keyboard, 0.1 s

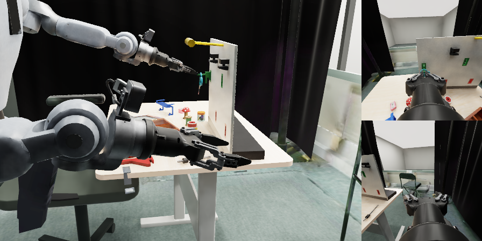R 106 235 551, 92 26 30, 31 1 -95, 90. L 60 193 1246, 92 38 8, 8 1 -100, 7. Camera 406, 0 30 95, 100 0 0

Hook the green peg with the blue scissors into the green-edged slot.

L> d1 f1 x7
